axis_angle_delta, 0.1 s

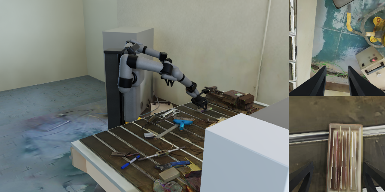R 536 167 25, 40 40 -83, 70 -71 -1, 71. L 268 306 141, 0 -1 -100, -89 45 -1, 31. Base. Camera 494 -1821 822, -19 92 -34, 98 20 0

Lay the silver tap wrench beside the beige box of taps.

right position: -1.2 -1.8 2.8; rotation: -0.78 0.61 -0.16 0.5; gripper: 7.2
left position: 0.0 0.0 0.0; gripper: 3.2
